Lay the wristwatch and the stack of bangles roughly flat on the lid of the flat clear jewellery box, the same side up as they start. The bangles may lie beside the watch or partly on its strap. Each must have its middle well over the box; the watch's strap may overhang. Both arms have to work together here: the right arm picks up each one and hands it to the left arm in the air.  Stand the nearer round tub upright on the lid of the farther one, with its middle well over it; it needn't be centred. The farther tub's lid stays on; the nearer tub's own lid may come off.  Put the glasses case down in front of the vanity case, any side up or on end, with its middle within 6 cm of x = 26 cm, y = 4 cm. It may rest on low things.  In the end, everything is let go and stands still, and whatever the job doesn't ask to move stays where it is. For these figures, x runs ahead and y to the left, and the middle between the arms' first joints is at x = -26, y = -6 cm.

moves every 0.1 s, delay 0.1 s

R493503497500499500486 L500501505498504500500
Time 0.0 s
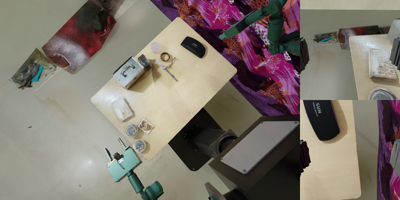C583 R614730381483597519578502562080e668708346 L449726221442537573578498563080e535705110

R485506494501498501486 L502506509495507500500
R468512489502496502493 L502509519491515501500
R456518484502495503500 L503510528487522501500e394494482
R449520480503494503500 L502510532485526501500e375483493
R447521480503494503500 L502511533485527501500
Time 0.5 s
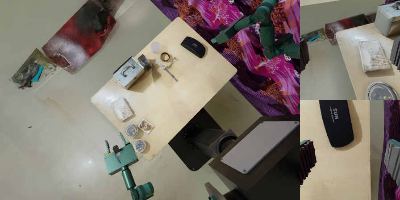C583 R599737375479596521574502568068e663710341 L451729231462547579591506540080e503703107

R445521480503493504500 L501511533485527502500
R445521480503493504500 L500511532485526502500
R445521479503493503500 L499509533485526502500
R447519480503493503500e477499485 L501507535486526502500
R445520480503493504500e476497485 L498507534486526501500
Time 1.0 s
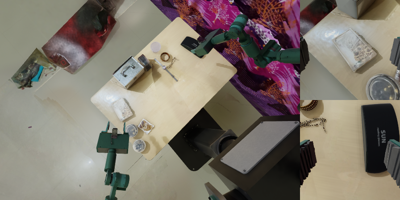C583 R570749365470593523564502577068e651712330 L453735249500568573598513488080e450684124

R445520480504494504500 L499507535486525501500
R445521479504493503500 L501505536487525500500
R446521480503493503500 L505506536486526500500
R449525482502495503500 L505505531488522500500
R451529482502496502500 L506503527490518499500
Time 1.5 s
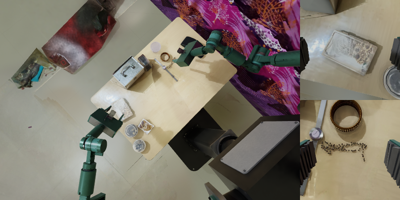C583 R542762355462589524555501584068e638709322 L452739267526585546581507442080e436677160

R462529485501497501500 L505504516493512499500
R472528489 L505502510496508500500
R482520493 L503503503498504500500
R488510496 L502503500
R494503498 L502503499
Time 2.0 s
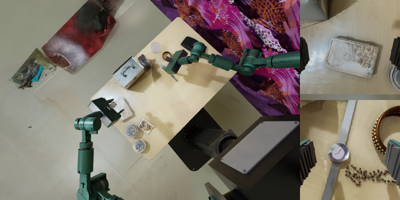C583 R527776350460588524551500586068e626704317 L453740273533588534571501430080e438675179

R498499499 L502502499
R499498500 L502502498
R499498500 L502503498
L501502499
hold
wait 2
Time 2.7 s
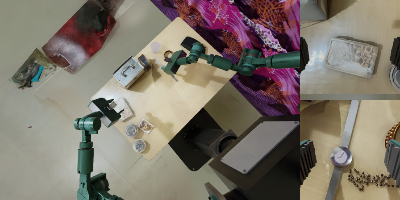C583 R526776350460588524551500586068e625703316 L453740273533588534571501429080e438675179

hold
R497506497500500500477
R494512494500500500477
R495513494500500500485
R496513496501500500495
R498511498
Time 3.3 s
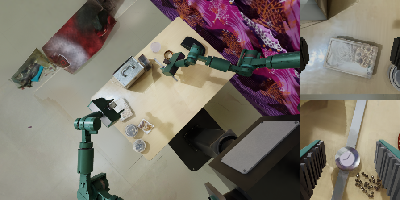C583 R525781348460588524552500586047e623702315 L453740273533588534571501429080e438675179

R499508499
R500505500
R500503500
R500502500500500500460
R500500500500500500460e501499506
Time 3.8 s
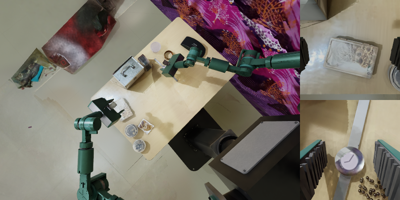C583 R524784347460588525552500586041e622701315 L453740273533588534571501429080e438675179

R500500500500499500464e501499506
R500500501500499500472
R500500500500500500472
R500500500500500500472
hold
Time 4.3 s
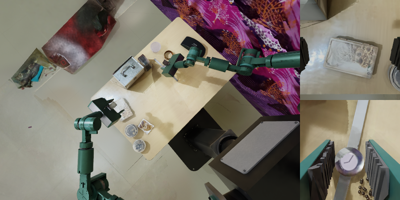C583 R524784348459588525551500586029e622700316 L453740273533588534571501429080e438675179

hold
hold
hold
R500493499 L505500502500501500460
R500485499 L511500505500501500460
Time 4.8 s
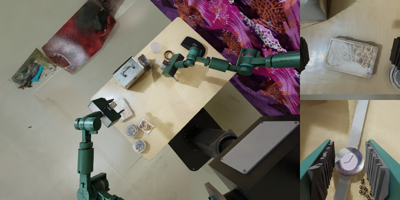C583 R524783347459588524551500586029e622701316 L453740273533588534571501429075e438676179

R500471491 L523500510500502499460
R500459483 L533500513501504499468
R500466476500489500490 L541500517501505499480
R501477474500478500490 L545501519501505499491
R502485473499472500490 L547501520501505499500
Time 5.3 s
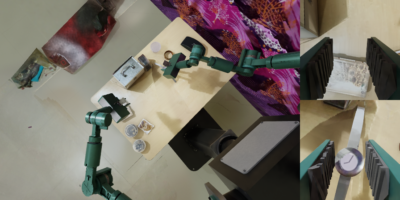C583 R523768339457588519541500591029e625703316 L468741279536588532567500425030e442678186

R501487472499470500490 L547500519501505499500
R501487471500469500490 L547500519501505499500
R500486469500469500490 L547500520501505499500
R500487469500470500490 L547500520501505499500
R500487470500469500490 L547500519501505498500
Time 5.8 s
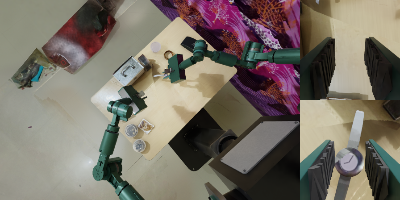C583 R524761323453588493484500599029e628702325 L494741289541586530559500419028e451682198

R501487470499469500490 L544502518501505498500
R500485469499470500490 L542505518501505499500
R500487473500474500490 L530511514501503500500
R499489477500477500490 L520516510
R500493485499485500490 L511514506
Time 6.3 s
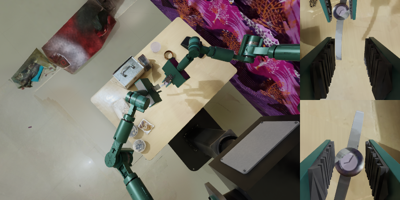C583 R525755308464588470435500576029e622695329 L513744298544585528553500415028e462685209

R499494490499492500490 L507509503
R500498495500496500490 L502504501
hold
hold
hold
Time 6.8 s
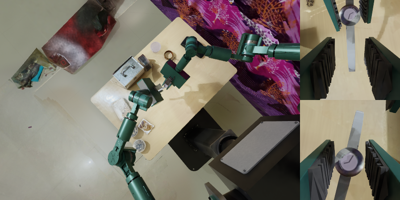C583 R525753305468588465427500569029e618691329 L515747299544585528553500415028e464686210

L501508500500499500500
L501516500500497500500
L501519499500497499500
L501519499500497499500
L502516500
L502513500
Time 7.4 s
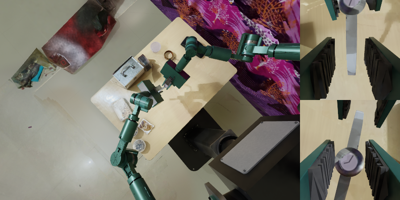C583 R525753305468588465427500568029e618691329 L516755299544585530557500418028e466690209

L501507500500500500472
L500502500500500500472
L500500500500500500481
L500500500500500500489
L499500500500500500490
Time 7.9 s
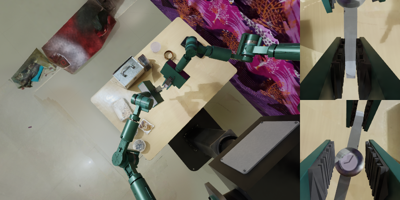C583 R525753305468588465427500568029e618691329 L516758299544585531557500418011e467691208

L499500500500500500490
R500500500500500500528
R500500500500500500528
R502491502500500500523
R504482505500500500512
R505484519500508501500 L493500496499501501490
R506490532500516501500 L486500492
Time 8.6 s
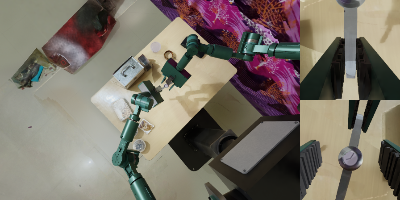C583 R525748306467588466428500570056e620692330 L516758299544585530557500418011e467691208

R507504544500524502500 L470500482498501504490
R506513550499530503500 L456501474497501505490
R505517551499531503500 L450501472496501505490
R506518552500531502500 L447500470496501506490
R506517551500530502500 L447500469497502506490
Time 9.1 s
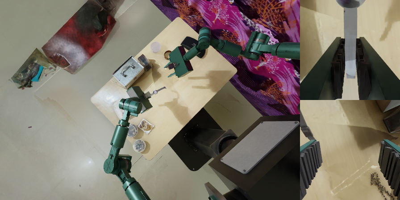C583 R528752330451586485471499596056e633700335 L496759288537589525555500417011e458689200

R506517550499530503500 L446500468497501506490
R506521547499526502500 L446500468496501505490
R506525544500521501500 L446500469496502505490
R505527537500511501500 L451504472496501506490
R505531532 L451508471496501506490
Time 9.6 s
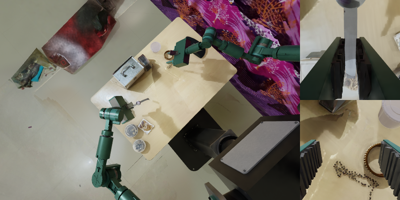C583 R531763355446584509516500599056e639706332 L468759271529594517552500414011e448685189

R503523522 L459515476498501503490
R502514513 L466521480
R500506505 L473528483
L477531486
L483525489
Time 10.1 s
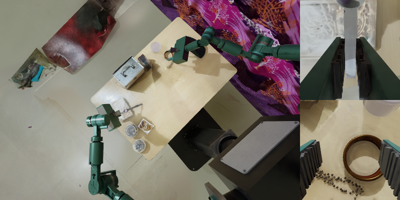C583 R533772363446584510518500598056e640705334 L449769260525596515551500414011e445685182

L488519492
L492514495
L494511496
L497505498
hold
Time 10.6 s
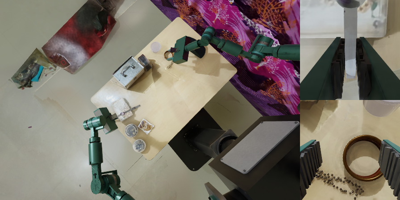C583 R532772363446584510518500598056e639705334 L443778256525596514551500414011e447687182

hold
hold
R498507500500500500470 L500500500500500500515
R496514500500500500470 L500500500500500500515
R497517499500500500478 L500493500500500500510
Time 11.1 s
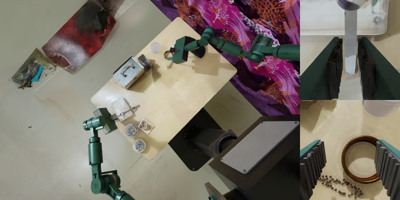C583 R532774364446584510518500598042e639705334 L442778256524596514551500414020e446687182

R498518499500500500490 L500487500
R499516500 L500478500
R500513500 L499471500
R500506500500500500472 L499477500
R500502500500500500472 L499485500
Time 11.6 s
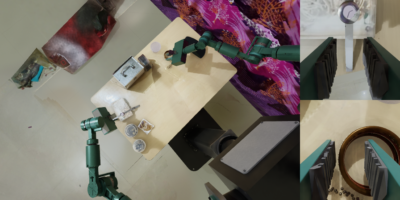C583 R532782364447584510518500598023e637704332 L443769257525596515551500414025e444685180

R500500500500500500482 L499493500
R500500500500500500489 L499498499
R500500500500500500489
R500500500500500500490
hold
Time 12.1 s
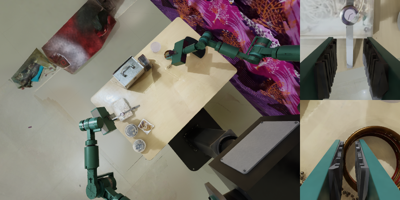C583 R531782364446584510518500598012e637704332 L443766256525596515551500414025e443684180

hold
R500492498 L506498505
R500484497 L513495510501499499500
R500472483 L528490522503498497500
R500464469 L539486530503497496500
R497471453500487500490 L547484534504498495500
R494479444500475500490 L548483536504498495500
